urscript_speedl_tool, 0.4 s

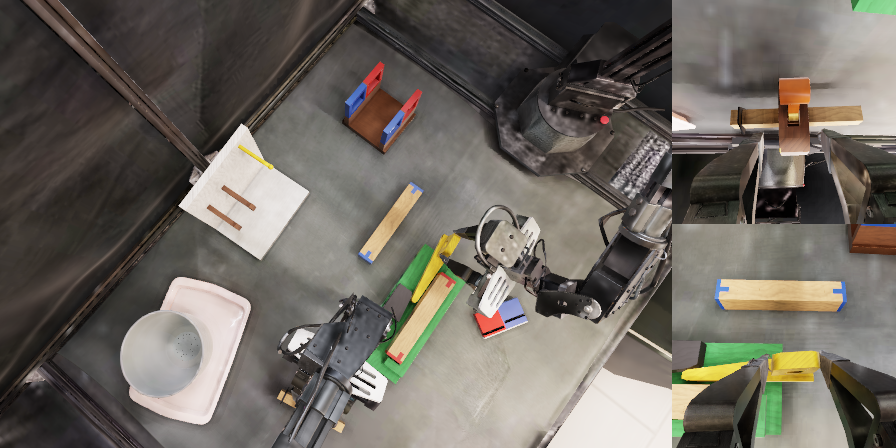R 185 680 88, -61 69 39, 54 0 84, 36. L -38 709 -154, -33 73 -60, 88 1 -47, 44. Camera 766, 0 98 18, 100 0 0

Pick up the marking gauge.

speedl(in_tool([-0.004, -0.002, 0.003, 0.00, 0.00, 0.00]), a=5) # right
rq_move(255) # right
speedl(in_tool([0.000, -0.001, 0.017, 0.00, 0.00, 0.00]), a=5) # left
rq_move(83) # left
